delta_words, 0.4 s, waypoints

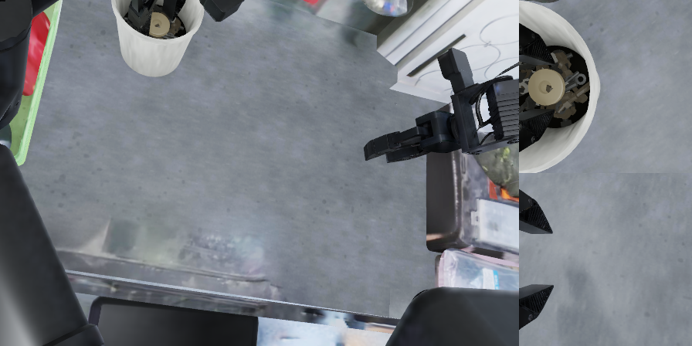R 465 706 269, -30 95 -3, 95 30 9, 59. L 30 685 461, -1 100 -1, -70 -1 -72, 54. Camera 780, 29 92 27, 95 -30 0

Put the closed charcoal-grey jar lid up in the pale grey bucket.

R right 1 near 1 open 1 L up 20 tipaway 0 open 1
